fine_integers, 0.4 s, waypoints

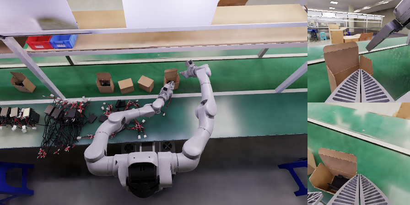R 801 -320 173, 58 31 -75, 46 -89 -1, 0. L 726 -242 139, 85 -47 -25, -48 -88 0, 0. Camera -139 -45 1310, 50 -2 -87, -4 -100 0
80123,-32022,17328,-27086,-6605,-10198,0,72566,-24195,13939,21990,-5624,16982,0

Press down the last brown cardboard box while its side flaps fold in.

80197,-31957,17450,-27075,-6653,-10229,0,73652,-24641,12788,22113,-5709,16846,0
